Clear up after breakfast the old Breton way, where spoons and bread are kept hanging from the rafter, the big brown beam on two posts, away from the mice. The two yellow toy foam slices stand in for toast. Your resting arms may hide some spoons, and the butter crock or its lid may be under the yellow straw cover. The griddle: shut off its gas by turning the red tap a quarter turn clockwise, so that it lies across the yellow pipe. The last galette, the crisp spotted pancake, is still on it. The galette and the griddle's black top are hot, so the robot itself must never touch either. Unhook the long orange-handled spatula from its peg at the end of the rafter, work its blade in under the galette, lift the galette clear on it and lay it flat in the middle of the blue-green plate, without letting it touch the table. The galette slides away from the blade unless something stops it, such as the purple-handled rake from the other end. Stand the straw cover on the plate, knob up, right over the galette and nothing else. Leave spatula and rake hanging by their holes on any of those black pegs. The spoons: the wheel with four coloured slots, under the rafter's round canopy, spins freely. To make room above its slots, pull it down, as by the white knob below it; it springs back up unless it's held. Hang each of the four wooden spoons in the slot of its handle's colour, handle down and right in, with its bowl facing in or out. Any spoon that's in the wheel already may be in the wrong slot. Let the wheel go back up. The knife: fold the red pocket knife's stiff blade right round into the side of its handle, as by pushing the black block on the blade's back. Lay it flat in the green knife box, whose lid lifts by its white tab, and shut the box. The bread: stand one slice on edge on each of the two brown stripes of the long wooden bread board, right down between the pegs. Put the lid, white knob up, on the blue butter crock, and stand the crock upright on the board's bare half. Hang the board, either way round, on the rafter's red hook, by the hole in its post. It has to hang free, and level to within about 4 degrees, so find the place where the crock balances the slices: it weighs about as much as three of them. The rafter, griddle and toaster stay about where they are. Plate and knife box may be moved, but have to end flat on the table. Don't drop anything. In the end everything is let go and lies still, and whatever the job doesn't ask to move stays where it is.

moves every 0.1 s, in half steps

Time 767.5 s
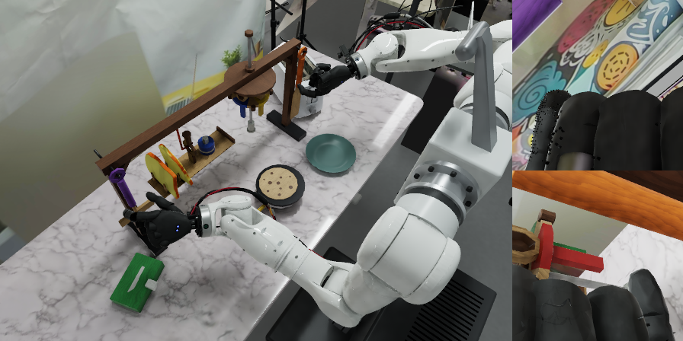C554 R537695483445564554570500571041e663646456 L425697367429497570430500429048e548707316

R482520513 L467500521498494499500
R484516514501500503500 L473498517
R488510514 L478500516
R489508512 L482500513500498500500
R492504507 L490502506
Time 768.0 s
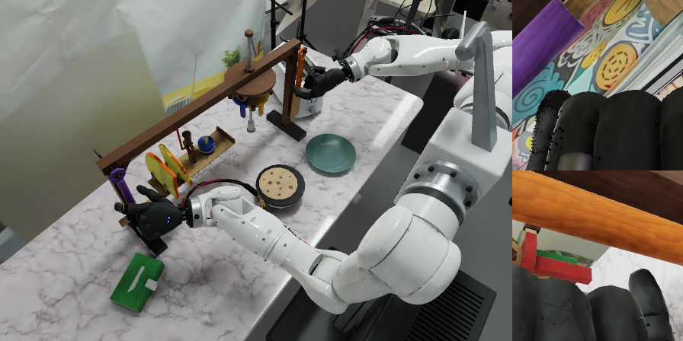C554 R534699485444563554570501571041e660653457 L419697371427498568432500427048e542705322

R495504506 L490502506
R494506508 L488502505
R491506509 L488498510
R491506509 L489500508
R494504508 L489500508
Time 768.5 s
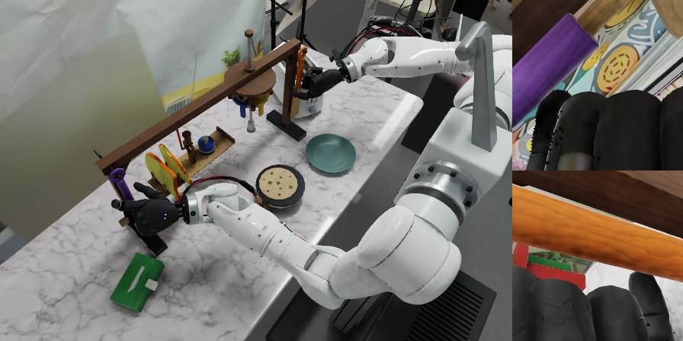C554 R532700487444562554570501571041e658656457 L417697373427498568432500427048e540704324

R497502505502500501460 L494502503500498500460
R498500504502500501460 L497500501500498500460
R497498501500500500486 L500502500500500500479
R498496499500502500489 L501502498497500501489
R497496501500502500489 L501502498497500501489
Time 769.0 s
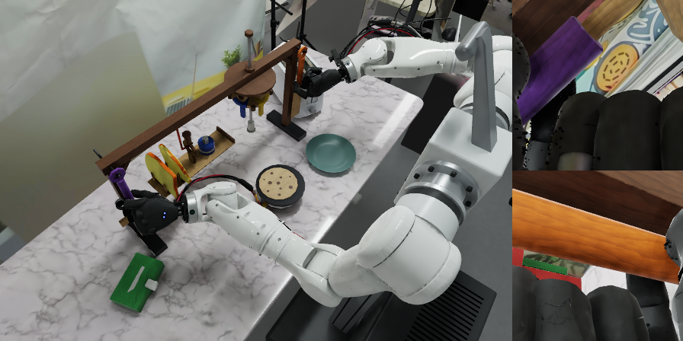C554 R532701488445562555571500570016e658656457 L416696373426497568432500426015e540704325

R498496499500500500489 L500502500500500500489
hold
R498496499 Le496500491
R498496499 Le496500491
R498496499
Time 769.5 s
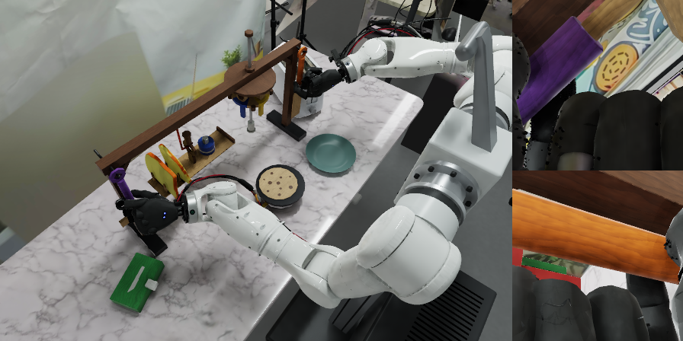C554 R532701487445563555571500571016e658656457 L416696373426497568432500426015e539704324

hold
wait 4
R504490497 L502492496
R505480494 L505482494
R515482485 L515480483
R523490474 L523482474
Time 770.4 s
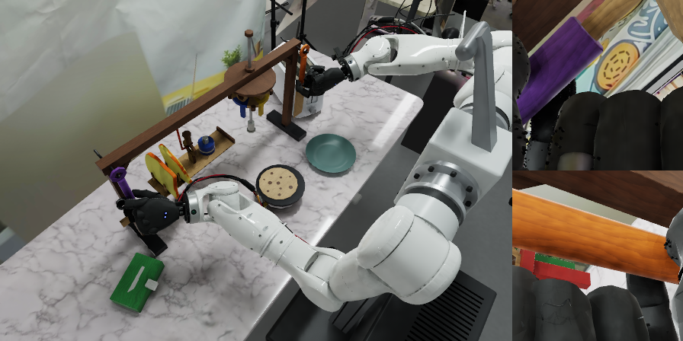C554 R534698485445563555571500570016e661651457 L418694372427498568432500427015e541705322

R535490459 L537490459
R545492449 L549488449
R535498455 L539492460
R511510456496506495490 L543498477502510501490
R495516454495516493490 L557506487504520502490
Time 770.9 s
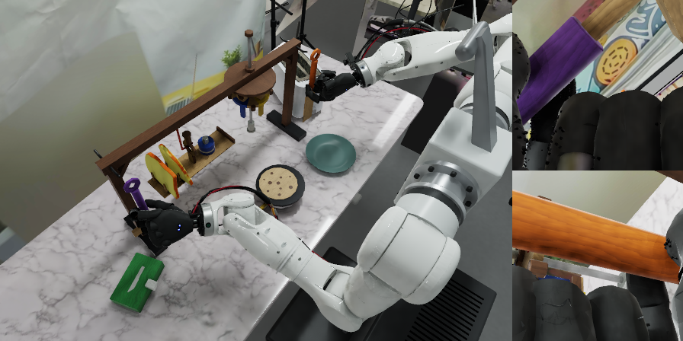C554 R541697477449563558575500567016e665640456 L429694364430497571428501430015e550707312

R473520452491524491490 L565516505504528502490
R454522458488528489490 L566520521506532501490
R462506473492518494490 L543512518504522500490
R466498478492518498490 L541514517504522500490
R465506480488526496490 L551514524506530501490
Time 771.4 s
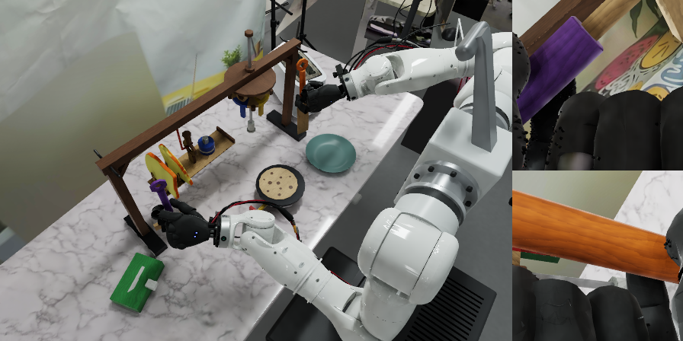C554 R533701470468572561587498548016e660655456 L443698369450493586414503450015e559707299

R470504475490518497490 L541516517503522499490
R478500477489518499490 L541514517504522502490
R480502478483524498490 L551514527506530501490
R483500477488516498490 L541516517503522499490
R488494485487518500490e473548486 L541514517504522502490
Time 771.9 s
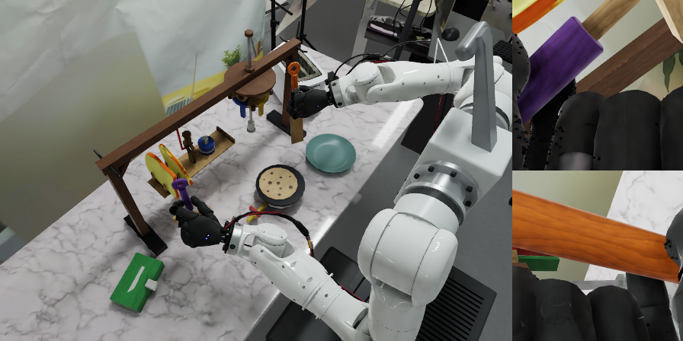C554 R528702464480580557595500532016e652669454 L454702375470490595405504470015e562705290

R490496481479524501490 L551516527508530502490
R492498480486516502490 L540518519504522500490
R498498486484514501490 L540518519503522499490
R504500484477520501490 L551518527504530500490
R502498488483516502490 L540516519503522499490
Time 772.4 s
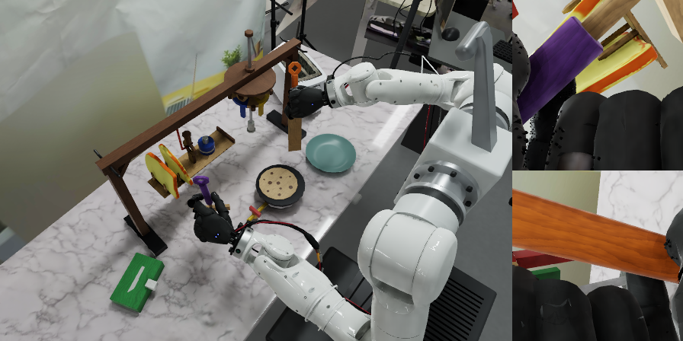C554 R527702460489588545599505515016e646679450 L466707381493485599400505493015e562703284

R505500487483514502490 L538516518504522500490
R509500487477520501490 L550518526506530501490
R506498489483514502490 L538518518503522499490
R508500493482514504490 L540518519504522500490
R516506490476520503490 L551518527506530501490
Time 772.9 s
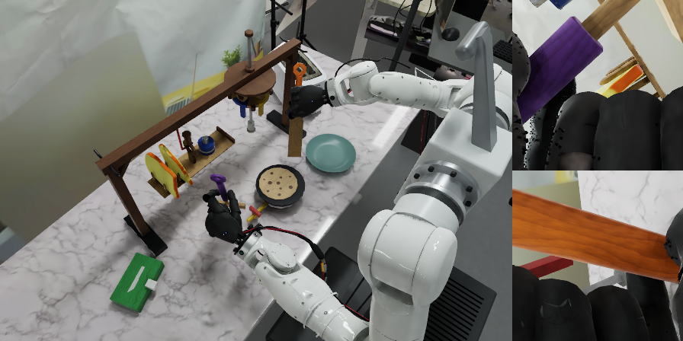C554 R530702457493595530600508499016e644684446 L477711387515481597401505516015e560702280

R513504493483514502490 L536518521504522500490
R512504495480514503490 L536512521504522502490
R519508494473518504490 L549516528506530501490
R514506498482514504490 L536514521504524500490
R516510499482514504490 L536514521504522500490
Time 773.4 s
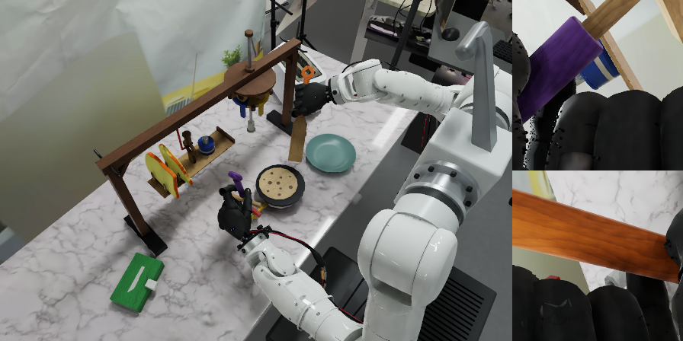C554 R533703456493599514598509485016e646687443 L488716392536477590408504538015e555702280

R522516498475518505490 L549514528506530501490
R517514502482514504490 L538514522504522500490
R520518506482514504490 L535514520504522502490
R525526504474518507490 L549516528506530501490
R520522506480514503490 L535514523504522500490
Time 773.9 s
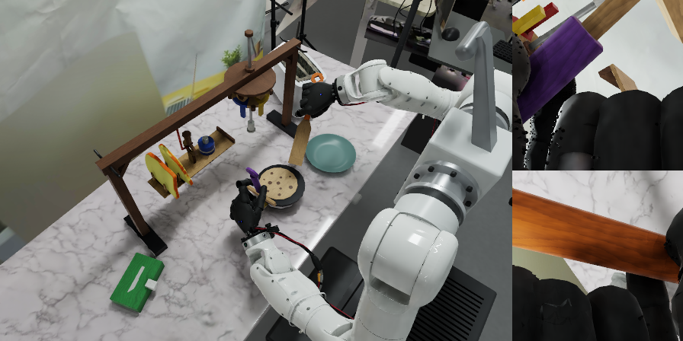C554 R538708456489599495595509470016e652688438 L500720399556474578419501559015e550703283

R523530512479516505490 L511504510502508501490
R528540515471520508490 L499496502
R539560520468524506490 L497494501
R538564527469524508490 L498496499
R537568528471522508490 L498496499
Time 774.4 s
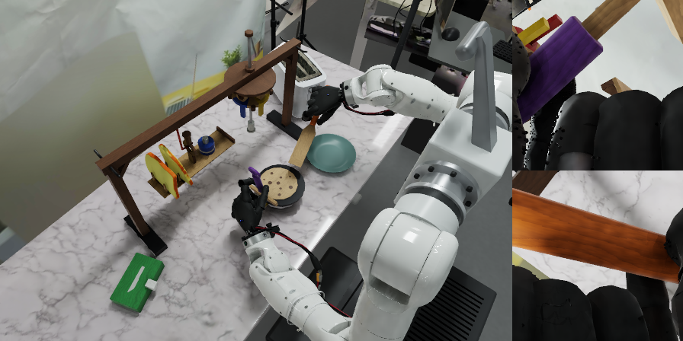C554 R545719460479594474588506453016e659690430 L501721399558474577420501561015e549703284

R534564529477520506490 L498496499
R528552524479516505490 L497494501
R522544518484512505490 L497494501
R518536516487510502490 L498496499e489496494
R517532511490508502490 L498496499e489496494
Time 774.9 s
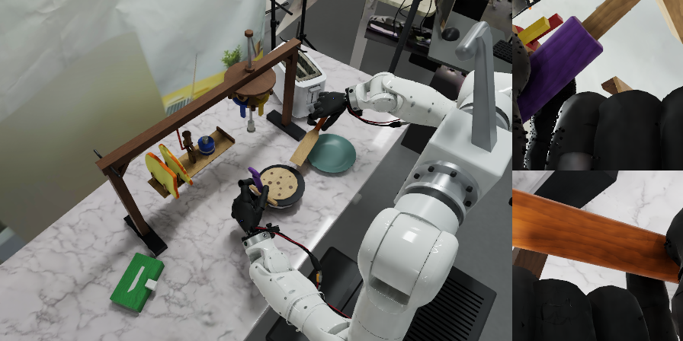C554 R550729464471588463582503443015e663691424 L501721399558474577420501561015e548703284

R512524511492506503490 L499496502
R511522508493504501490 L499496502
R510518507495504502490 L497496501
R508518506495504502490 L497496501
R508518506493504501490 L497496501
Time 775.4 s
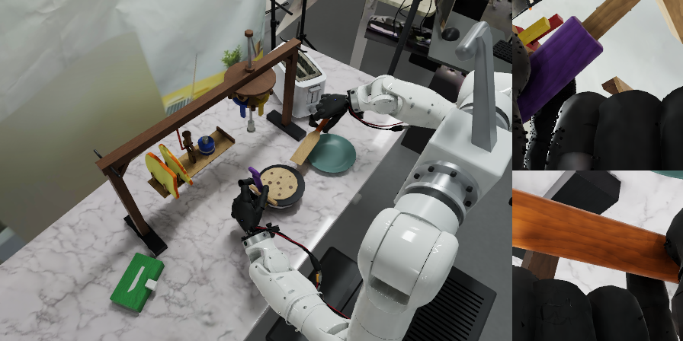C554 R552733466468586459580501440015e663691422 L501721399558474577420501561015e548703283

R510518507495504502490
R508512506
R505508503
R504504502
R502504501
R502504501
R502504501
R502504501
R502504501
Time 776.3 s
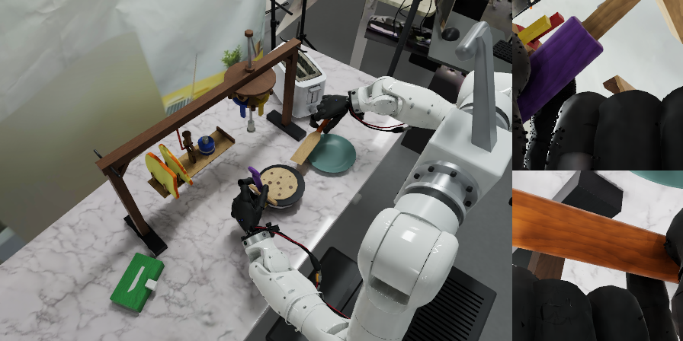C554 R553735467467585458579501439015e663691421 L501720399558473577420501560015e548703284

hold
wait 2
R494518490500502500490 L504516502
R488536480502504501490 L506530505
R489540478 L508532506
R493532487 L506522505
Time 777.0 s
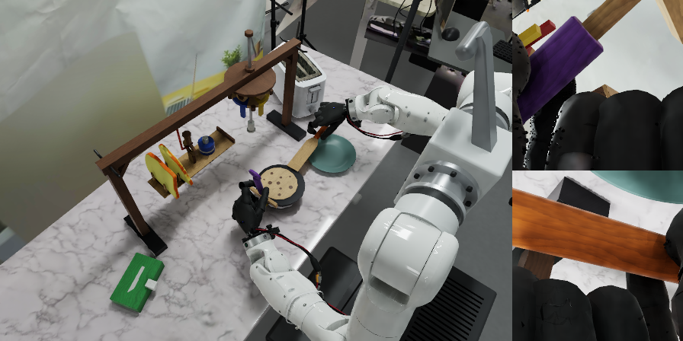C554 R551741464466585459578501438015e662693419 L501725400558474577420501560015e548704286

R490518486 L504510502
R482506479 L504504502
R478500473 L504504502
R476498472 L504504502
R475496471 L504504500
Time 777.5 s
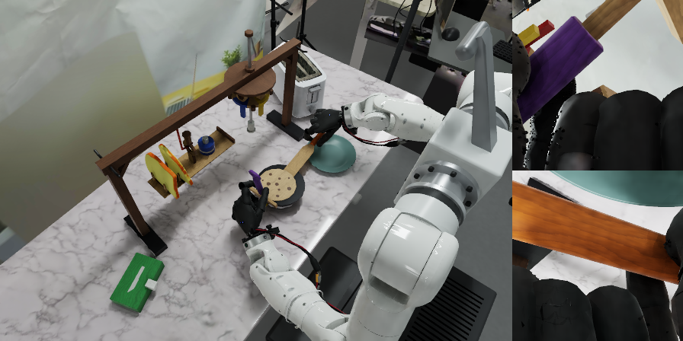C554 R547744459466585459578501438015e660695417 L501725400558473577420500560015e548704286

R475496471 L504504500
R475494471 L504504500
R475494471 L504504500
R474494473 L504504500e489496494
R474496473 L504504502e488496496
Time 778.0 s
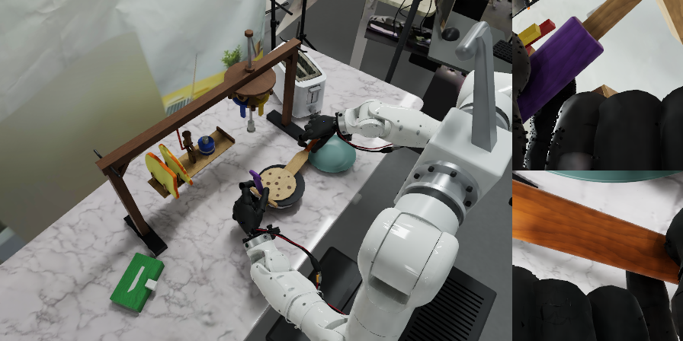C554 R542744452467585459578501438015e657698415 L501725400558473577420500560015e547704286

R475496471 L504504502
R475496471499500502490 L502504501
R476494472 L500504500
R476494472 L500504500
R475494471 L501504498
